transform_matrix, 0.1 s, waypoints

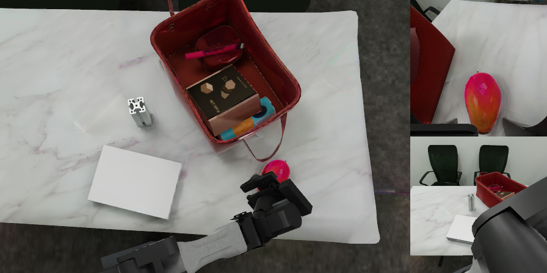R 112 -394 40, 57 -52 -64, -82 -40 -40, 74. Camera 29 -213 1207, 22 -7 -97, -30 -95 0
matrix: 0.045 -0.822 0.567 0.112 -0.752 -0.402 -0.522 -0.394 0.657 -0.403 -0.637 0.040; gripper: 0.074

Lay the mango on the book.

matrix: 0.057 -0.820 0.569 0.122 -0.729 -0.423 -0.537 -0.416 0.682 -0.385 -0.622 0.032
